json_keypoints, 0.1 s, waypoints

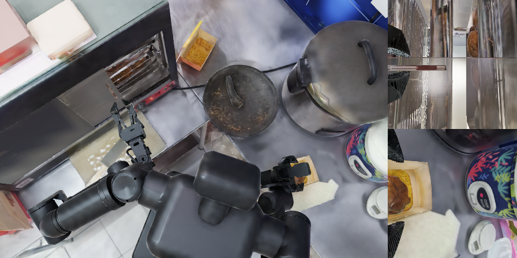R 283 -320 149, 37 -61 -70, -85 -52 1, 83. L 247 441 350, 68 73 -8, -73 68 0, 23. Camera 7 49 1428, 22 9 -97, 36 -93 0
{"right": {"points": [238.3, -246.3, 233.0, 326.7, -292.8, 148.9, 238.9, -347.0, 149.8]}, "left": {"points": [165.8, 352.9, 359.8, 231.5, 455.0, 349.8, 262.7, 426.1, 350.0]}}

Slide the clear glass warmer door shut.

{"right": {"points": [238.0, -246.5, 232.7, 326.5, -293.0, 148.7, 238.6, -347.4, 149.7]}, "left": {"points": [182.8, 379.0, 359.9, 248.9, 480.8, 350.4, 279.6, 452.4, 350.5]}}
